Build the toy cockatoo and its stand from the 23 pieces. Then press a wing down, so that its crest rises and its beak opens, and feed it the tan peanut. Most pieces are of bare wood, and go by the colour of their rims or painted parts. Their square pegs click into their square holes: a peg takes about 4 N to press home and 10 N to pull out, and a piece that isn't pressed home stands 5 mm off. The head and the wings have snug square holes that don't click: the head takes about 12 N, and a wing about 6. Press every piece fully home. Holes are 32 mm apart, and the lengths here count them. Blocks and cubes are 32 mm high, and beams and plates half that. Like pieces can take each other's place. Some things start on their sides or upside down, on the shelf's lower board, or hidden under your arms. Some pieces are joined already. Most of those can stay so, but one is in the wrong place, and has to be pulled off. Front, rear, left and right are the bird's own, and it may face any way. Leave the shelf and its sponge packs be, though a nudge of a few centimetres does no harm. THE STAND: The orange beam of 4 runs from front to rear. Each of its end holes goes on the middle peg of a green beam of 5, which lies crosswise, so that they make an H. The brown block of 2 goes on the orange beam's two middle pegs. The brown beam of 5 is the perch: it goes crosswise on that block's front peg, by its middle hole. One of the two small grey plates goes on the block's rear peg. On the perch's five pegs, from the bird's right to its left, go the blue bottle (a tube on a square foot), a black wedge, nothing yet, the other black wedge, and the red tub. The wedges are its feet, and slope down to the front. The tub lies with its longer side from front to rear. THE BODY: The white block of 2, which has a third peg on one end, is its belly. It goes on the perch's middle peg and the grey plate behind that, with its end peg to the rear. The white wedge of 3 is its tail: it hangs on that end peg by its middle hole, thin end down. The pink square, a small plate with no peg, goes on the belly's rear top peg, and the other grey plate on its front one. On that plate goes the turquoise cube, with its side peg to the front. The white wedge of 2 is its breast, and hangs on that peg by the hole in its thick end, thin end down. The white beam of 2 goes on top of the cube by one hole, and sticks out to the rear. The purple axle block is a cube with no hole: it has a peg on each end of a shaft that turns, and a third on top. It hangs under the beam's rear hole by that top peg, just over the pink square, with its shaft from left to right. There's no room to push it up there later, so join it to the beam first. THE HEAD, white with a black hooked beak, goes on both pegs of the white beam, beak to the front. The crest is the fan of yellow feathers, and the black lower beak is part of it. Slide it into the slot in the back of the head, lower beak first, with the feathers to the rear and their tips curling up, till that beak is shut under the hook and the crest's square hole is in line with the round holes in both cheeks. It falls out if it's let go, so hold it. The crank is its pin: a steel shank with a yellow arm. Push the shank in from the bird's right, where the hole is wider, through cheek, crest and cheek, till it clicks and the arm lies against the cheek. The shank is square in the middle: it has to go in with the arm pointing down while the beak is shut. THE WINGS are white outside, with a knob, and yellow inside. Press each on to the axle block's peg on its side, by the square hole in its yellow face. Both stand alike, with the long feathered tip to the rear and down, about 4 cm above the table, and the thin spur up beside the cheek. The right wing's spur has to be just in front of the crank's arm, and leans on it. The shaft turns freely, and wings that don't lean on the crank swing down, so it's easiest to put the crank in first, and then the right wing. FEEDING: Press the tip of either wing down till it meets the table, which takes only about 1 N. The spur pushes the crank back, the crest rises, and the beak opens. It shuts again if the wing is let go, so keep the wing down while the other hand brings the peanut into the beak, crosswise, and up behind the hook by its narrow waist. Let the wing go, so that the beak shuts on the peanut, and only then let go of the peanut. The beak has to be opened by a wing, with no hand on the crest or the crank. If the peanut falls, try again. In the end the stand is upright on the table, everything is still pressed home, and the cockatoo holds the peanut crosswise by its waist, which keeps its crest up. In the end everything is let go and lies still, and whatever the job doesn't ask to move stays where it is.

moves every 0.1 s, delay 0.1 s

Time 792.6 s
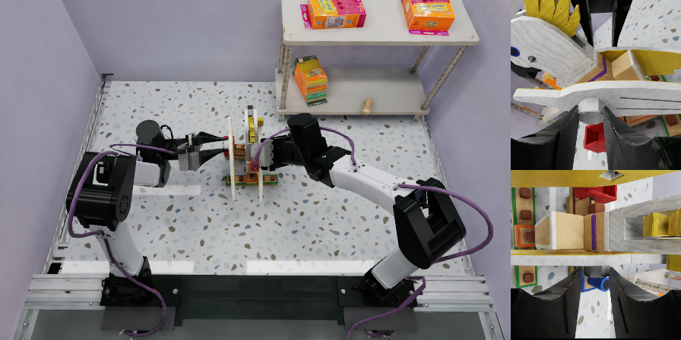C560 R504703384428552546496431572027 L480699384600499504503572430027

L502505494495502500490
L502504494495502500490
L502506494494502501490
L502507494493502501490
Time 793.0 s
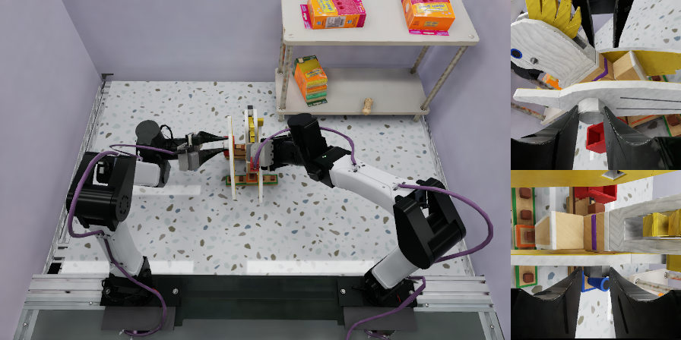C560 R504703384428552546496431572027 L480699384600498504504573431027

L502507494493502501490
L502506494494502501490
L502505494494502500490
L502505494494502500490
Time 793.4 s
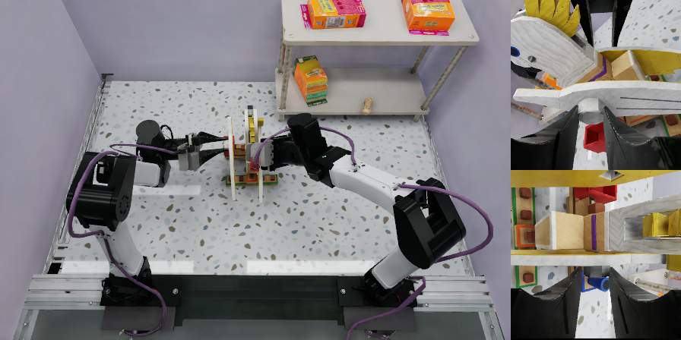C560 R504703384428552546496431572027 L480699384600499504503572430027

L502505494495502500490
L502506494494502501490
L502507494494502501490
L502507494493502501490
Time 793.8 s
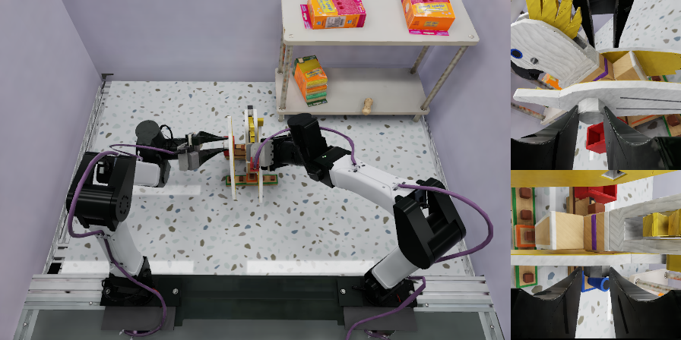C560 R504703384428552546496431572027 L480699384600498504504572431027

L502506494494502501490
L502506494494502501490
L502505494494502500490
L502504494495502500490
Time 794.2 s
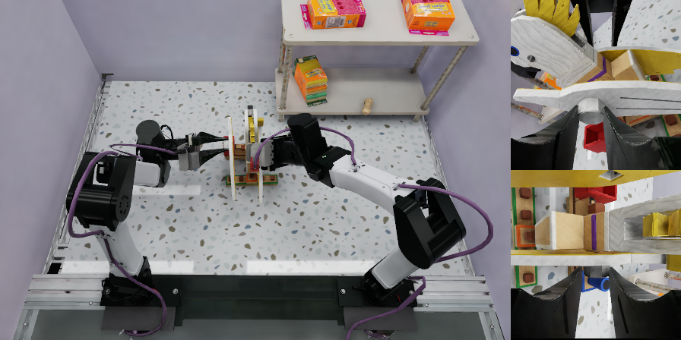C560 R504703384428552546496431572027 L480700384600499504503571430027

L502504494495502500490
L502506494494502501490
L502507494494502501490
L502507494493502501490
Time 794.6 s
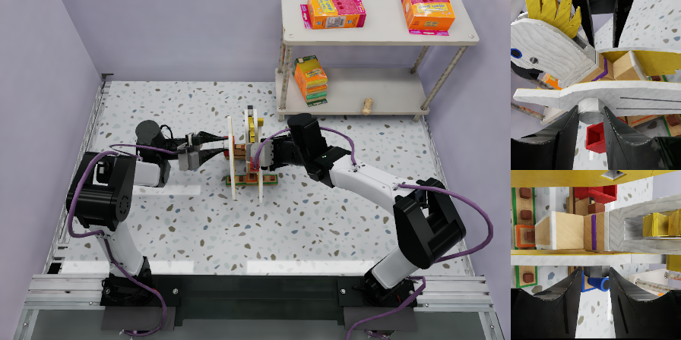C560 R504703384428552546496431572027 L480699384600498504504572431027

L502506494494502501490
L502505494494502500490
L502505494495502500490
L502504494495502500490
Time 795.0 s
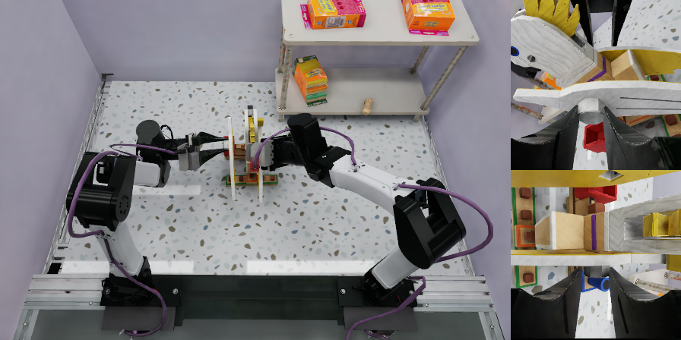C560 R504703384428552546496431572027 L480699384600499504503572430027

L502506494494502501490
L502507494493502501490
L502507494493502501490
L502506494494502501490
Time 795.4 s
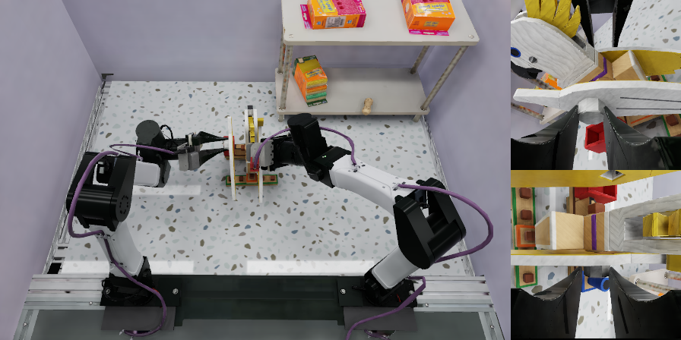C560 R504703384428552546496431572027 L480699384600499504503572430027

L502505494495502500490
L502505494495502500490
L502504494495502500490
L502506494494502501490
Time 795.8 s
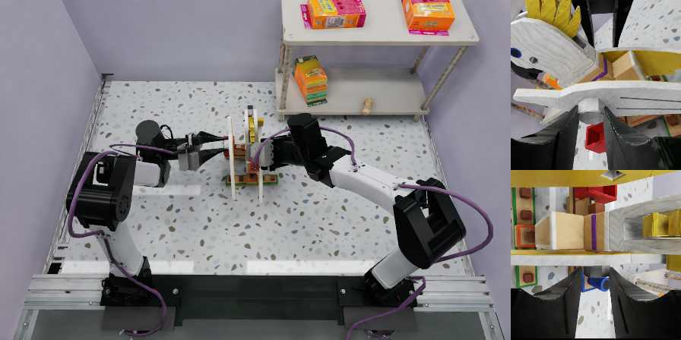C560 R504703384428552546496431572027 L480699384600498504504572431027

L502507494493502501490
L502508494493502501490
L502506494494502501490
L502506494494502501490
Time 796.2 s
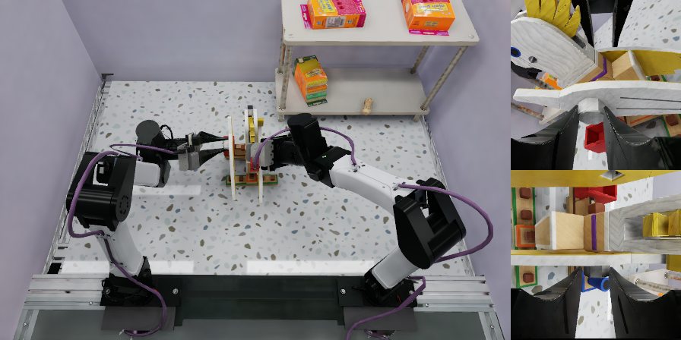C560 R504703384428552546496431572027 L480699384600499504503572431027

L502505494494502501490
L502505494495502500490
L502504494495502500490
L502503494495502500490
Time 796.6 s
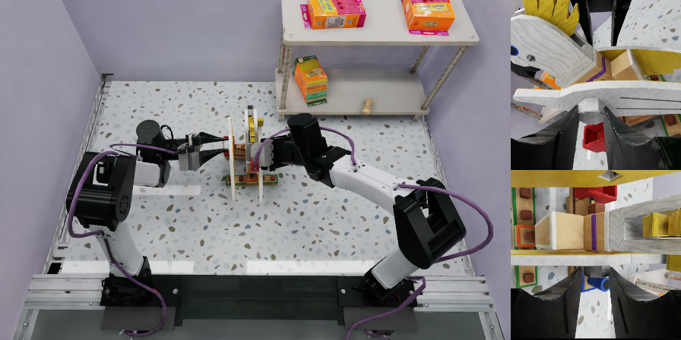C560 R504703384428552546496431572027 L480699384600499504503572430027

L502505494494502501490
L502506494494502501490
L502506494494502501490
L502505494494502500490
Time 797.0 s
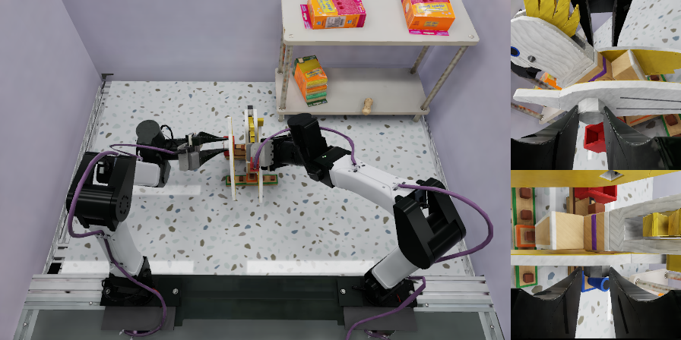C560 R504703384428552546496431572027 L480699384600499504503572430027

L502504494495502500490
L502504494495502500490
L502505494494502501490
L502506494493502501490
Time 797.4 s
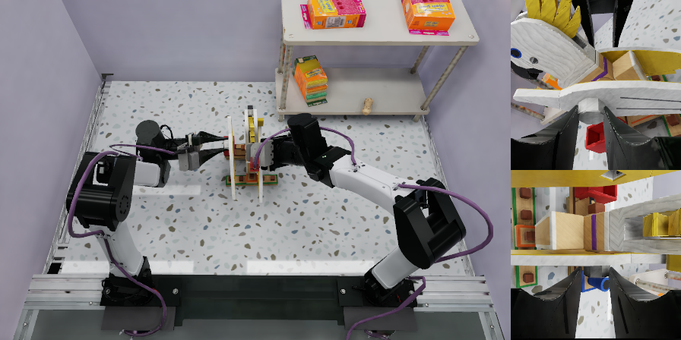C560 R504703384428552546496431572027 L480699384600498504504572431027

L502507494493502501490
L502505494494502500490
L502504494495502500490
L502504494495502500490
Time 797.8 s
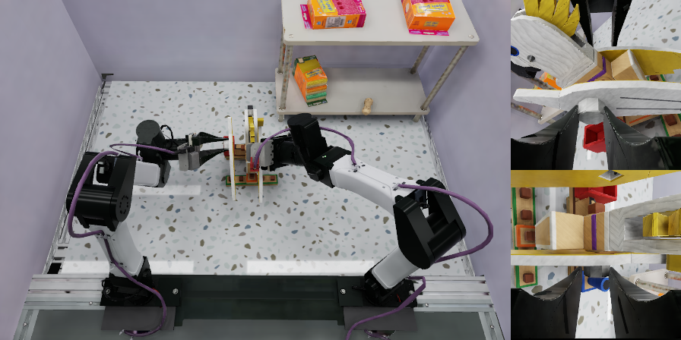C560 R504703384428552546496431572027 L480699384600499504503572430027

L502506494494502501490
L502506494494502501490
L502507494494502501490
L502506494494502501490
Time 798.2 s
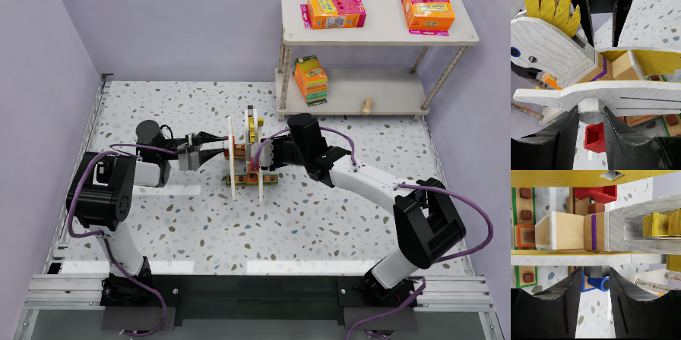C560 R504703384428552546496431572027 L480699384600499504503572430027

L502505494494502500490
L502505494494502500490
L502504494495502500490
L502506494494502501490
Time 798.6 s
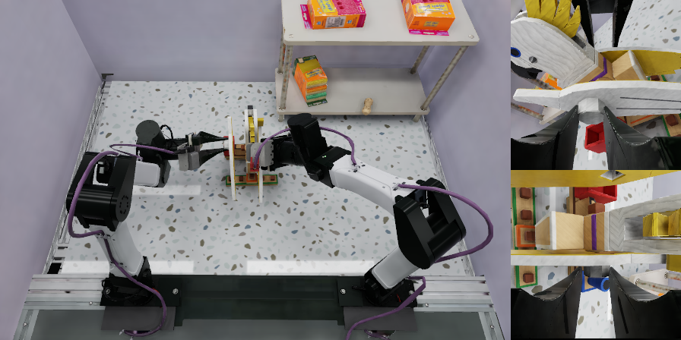C560 R504703384428552546496431572027 L480699384600498504504572431027

L502507494494502501490
L502507494494502501490
L502506494494502501490
L502505494494502500490
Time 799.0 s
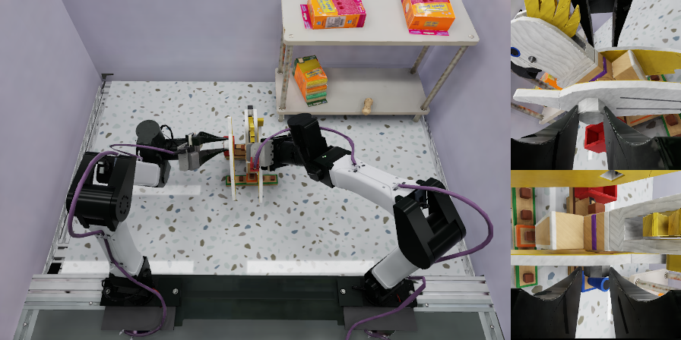C560 R504703384428552546496431572027 L480699384600499504503572431027

L502505494494502500490
L502504494495502500490
L502506494494502501490
L502507494494502501490
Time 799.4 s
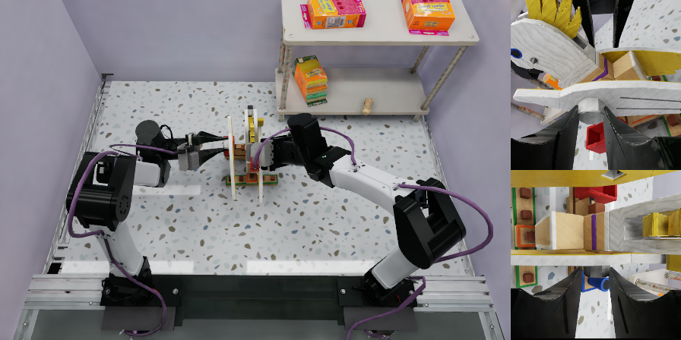C560 R504703384428552546496431572027 L480699384600498504504572431027

L502507494493502501490
L502506494494502501490
L502505494494502501490
L502505494494502500490
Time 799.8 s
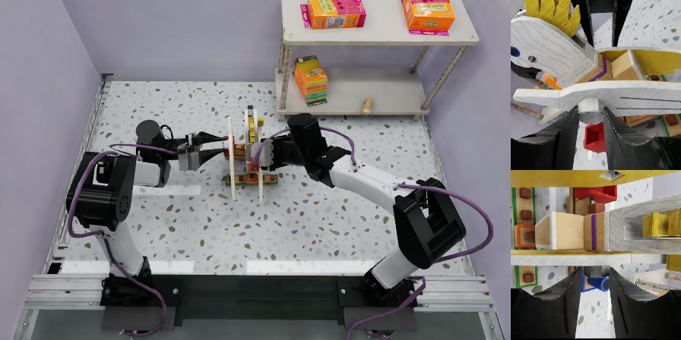C560 R504703384428552546496431572027 L480699384600499504503572430027

L502504494495502500490
L502504494495502500490
L502505494494502501490
L502506494494502501490
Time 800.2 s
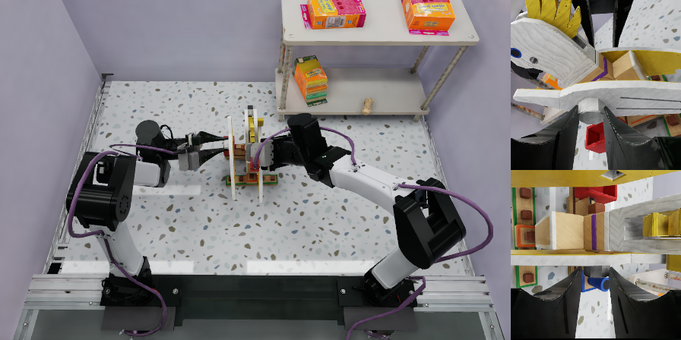C560 R504703384428552546496431572027 L480699384600498504504572431027

L502507494494502501490
L502505494494502500490
L502504494495502500490
L502504494495502500490
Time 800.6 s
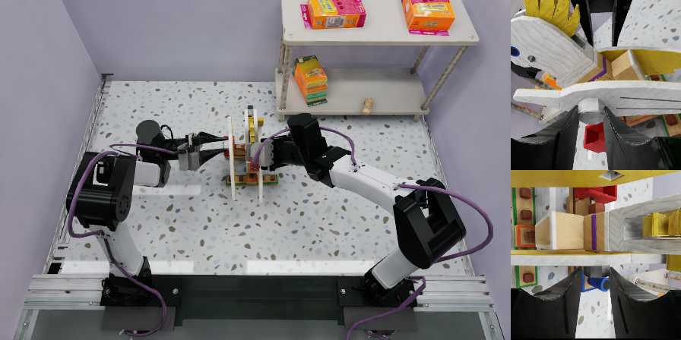C560 R504703384428552546496431572027 L480699384600499504503572431027

L502506494494502501490
L502507494493502501490
L502507494493502501490
L502506494494502501490
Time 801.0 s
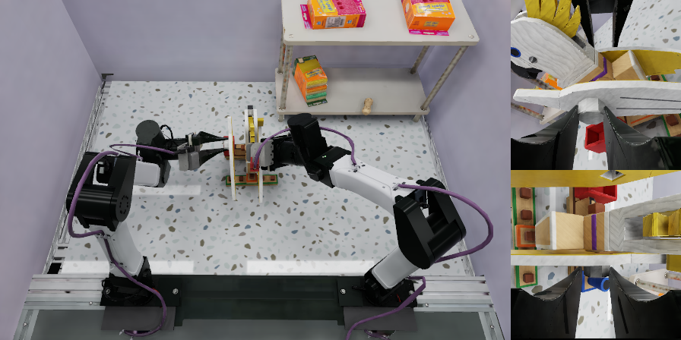C560 R504703384428552546496431572027 L480699384600499504503572430027

L502505494495502500490
L502505494495502500490
L502505494495502500490
L502506494494502501490
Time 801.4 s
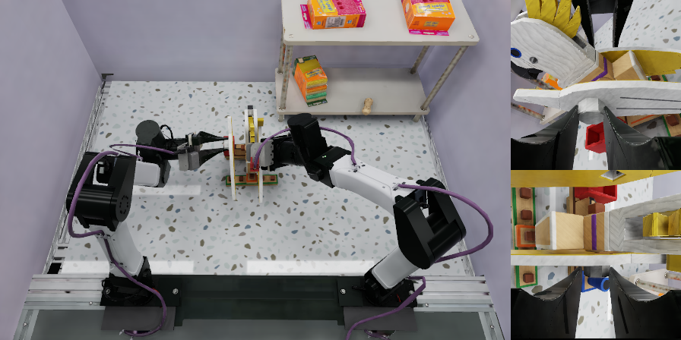C560 R504703384428552546496431572027 L480699384600498504504572431027

L502507494493502501490
L502508494493502501490
L502506494494502501490
L502506494494502501490
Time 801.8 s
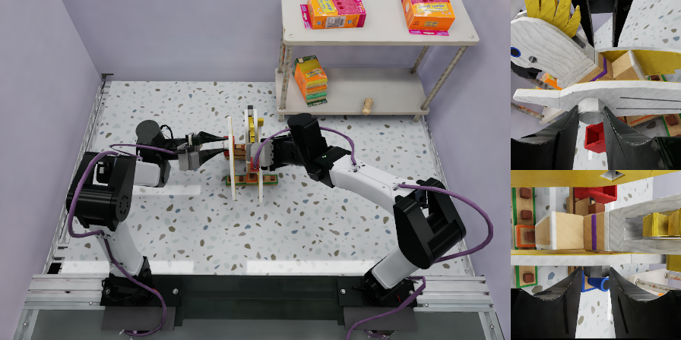C560 R504703384428552546496431572027 L480699384600499504503572431027

L502506494494502501490
L502505494494502500490
L502504494495502500490
L502504494495502500490
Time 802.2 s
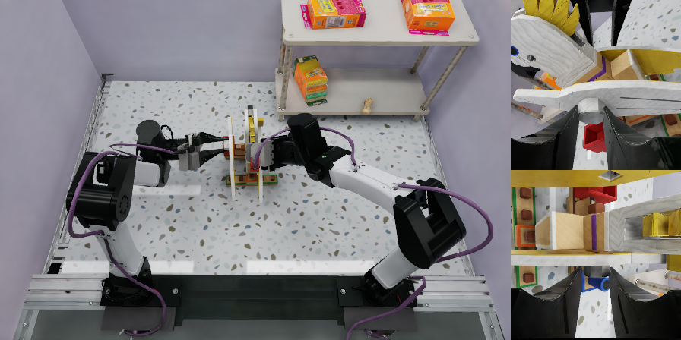C560 R504703384428552546496431572027 L480699384600499504503572430027

L502505494494502501490
L502506494494502501490
L502506494494502501490
L502505494494502500490
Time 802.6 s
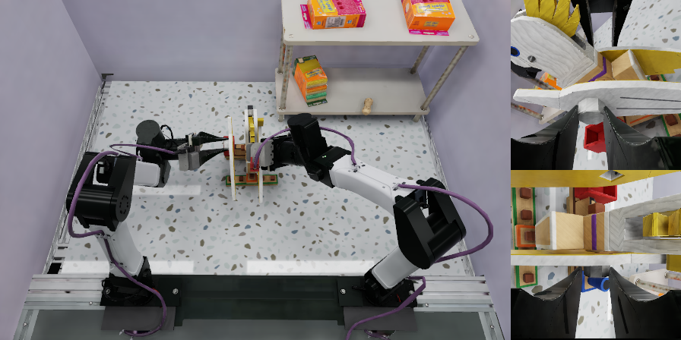C560 R504703384428552546496431572027 L480699384600499504503572430027

L502504494495502500490
L502504494495502500490
L502506494494502501490
L502506494494502501490
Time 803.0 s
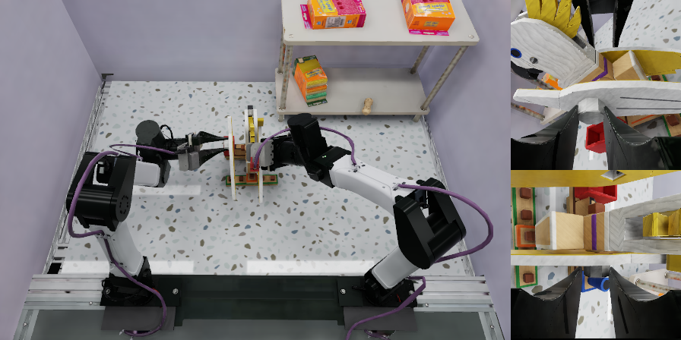C560 R504703384428552546496431572027 L480699384600498504504572431027

L502507494493502501490
L502505494494502500490
L502505494494502500490
L502505494495502500490
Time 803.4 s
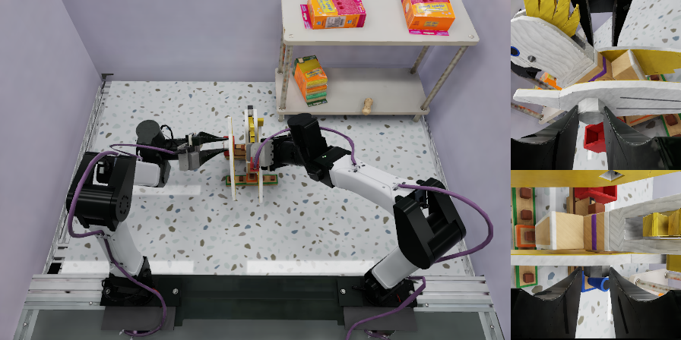C560 R504703384428552546496431572027 L480699384600499504503572431027

L502506494494502501490
L502507494494502501490
L502508494493502501490
L502506494494502501490
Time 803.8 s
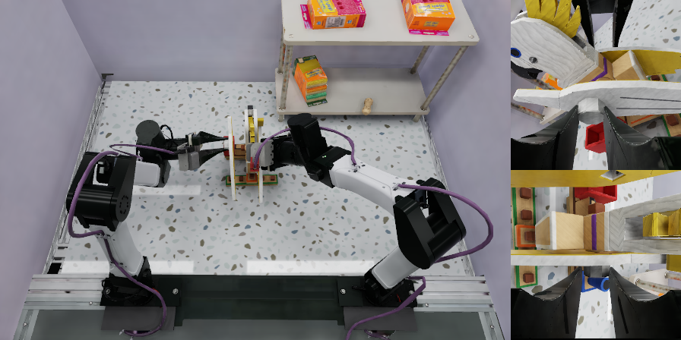C560 R504703384428552546496431572027 L480699384600499504504572431027

L502506494494502501490
L502505494494502501490
L502505494494502500490
L502504494495502500490
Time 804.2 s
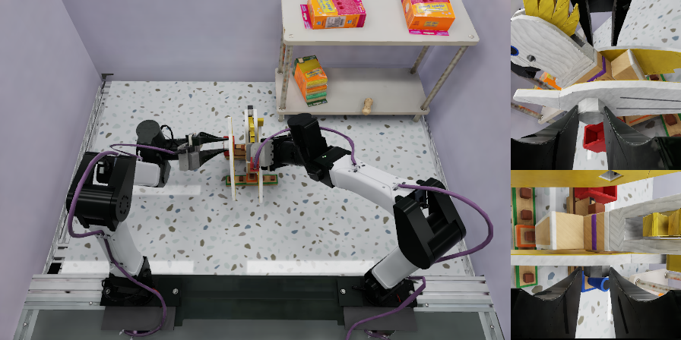C560 R504703384428552546496431572027 L480700384600499504503571430027

L502503494495502500490
L502505494494502500490
L502506494494502501490
L502506494494502501490
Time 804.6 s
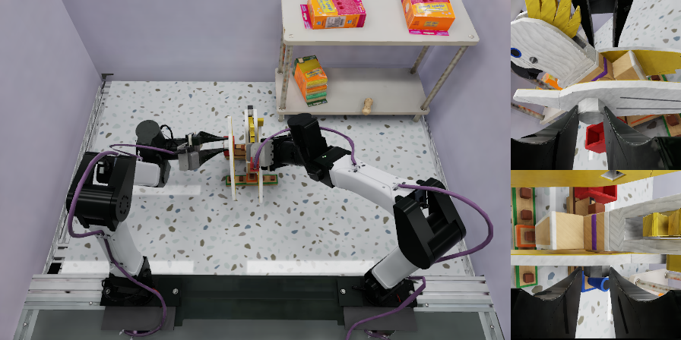C560 R504703384428552546496431572027 L480699384600498504504572431027

L502507494494502501490
L502505494494502501490
L502505494494502500490
L502505494494502500490
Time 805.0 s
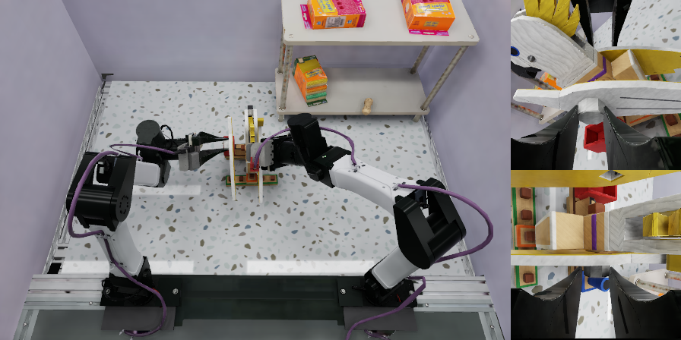C560 R504703384428552546496431572027 L480700384600499504503572430027

L502504494495502500490
L502506494494502501490
L502506494494502501490
L502507494494502501490
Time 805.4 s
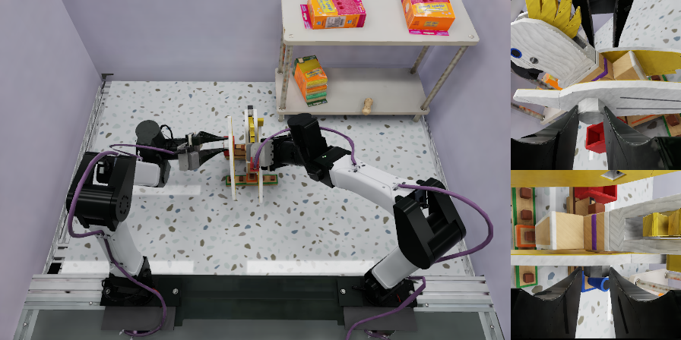C560 R504703384428552546496431572027 L480699384600499504504572431027

L502505494494502500490
L502505494494502500490
L502505494494502500490
L502506494494502501490
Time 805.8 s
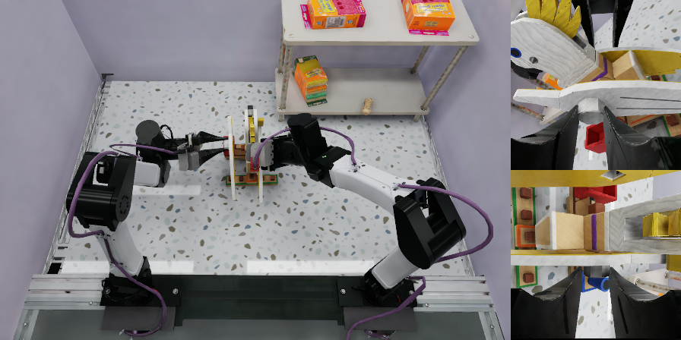C560 R504703384428552546496431572027 L480699384600498504504572431027

L502507494494502501490
L502507494494502501490
L502506494494502501490
L502506494494502501490
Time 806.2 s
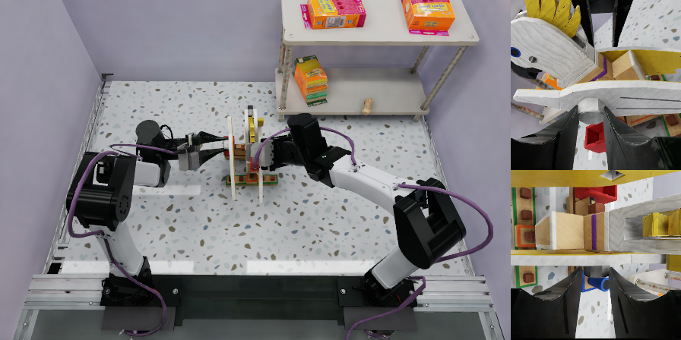C560 R504703384428552546496431572027 L480699384600499504503572431027

L502505494494502501490
L502505494495502500490
L505507495495501501490
L507510495495501501490
